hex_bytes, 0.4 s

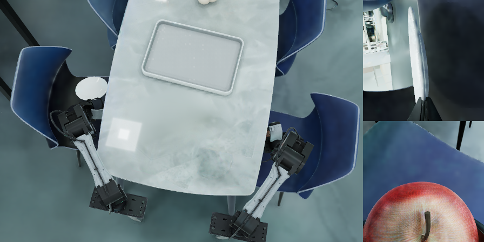R 392 1681 488, -17 72 67, 97 1 23, 79. L -435 1706 665, -1 50 87, 2 87 -50, 3. Camera 1499, 0 95 32, 100 0 0

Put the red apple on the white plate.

7BB8817D98008008004D47BF6D37918527EB7F4FFF
